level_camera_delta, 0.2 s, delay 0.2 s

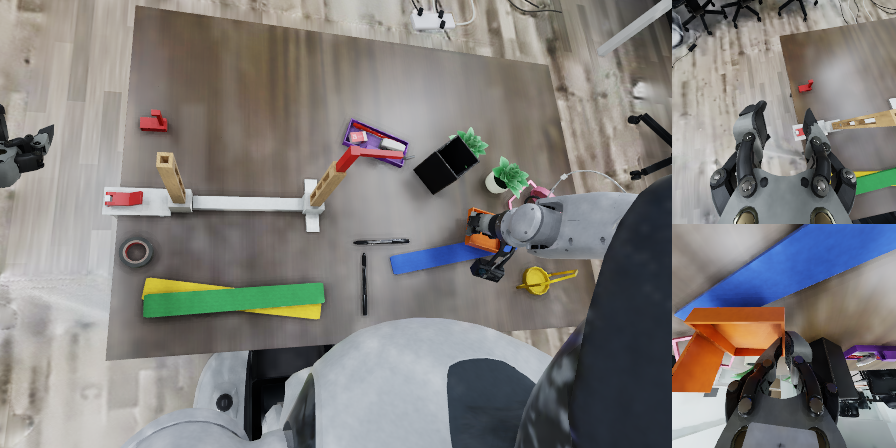R 568 820 241, 4 97 26, -98 -1 21, 3. L -300 605 275, 10 56 82, 99 0 -12, 47. Camera 875, 25 94 25, 97 -26 0

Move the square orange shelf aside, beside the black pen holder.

R490501527500464499497 L500500500500500500501
